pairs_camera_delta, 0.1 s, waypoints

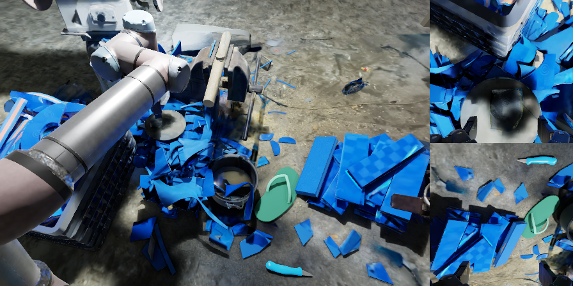R 400 123 461, 8 11 99, -98 -18 10, 88. L -207 -123 826, -5 59 81, -30 -78 55, 77. Camera 857, 1 -56 -83

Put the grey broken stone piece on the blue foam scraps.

L: position x=+2 y=+0 z=+5 rotation rx=-0.2 ry=+0.0 rz=+0.7 grip=+1
